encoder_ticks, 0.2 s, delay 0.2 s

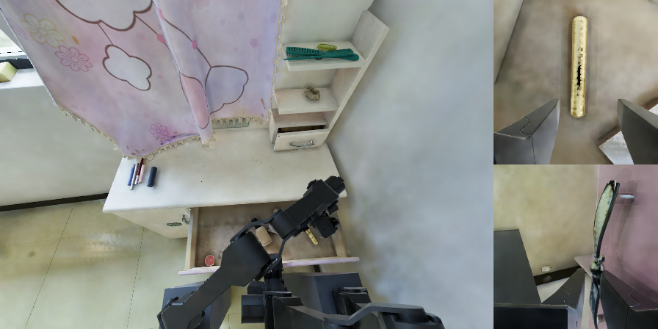R joints 87 105 27 -12 24 -4, 80 -36 -90, 40 -2 -92, 92 1 40, 8. L joints -57 140 112 -57 11 99, 238 -192 -28, -13 -16 -98, -40 91 -10, 40. Camera 95 50 640, 53 -3 -85, -7 -100 0
3035,3239,2355,1915,2316,2007,8,1400,3645,3317,1399,2175,3179,40

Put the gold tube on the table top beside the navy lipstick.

3035,3239,2355,1915,2316,2007,3,1389,3688,3384,1366,2177,3185,41
